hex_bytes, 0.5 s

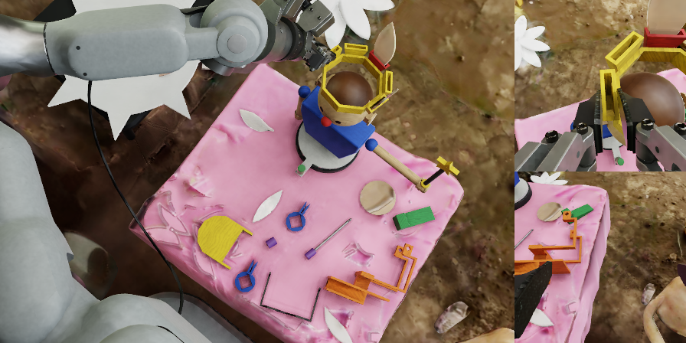R 337 1025 -104, 30 61 73, 92 2 -40, 100. L 133 903 465, 54 80 27, 63 -18 -76, 13. Camera 1275, 0 97 26, 100 0 0

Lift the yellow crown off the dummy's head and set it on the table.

8008008008008008000008418137817F780D800FFF
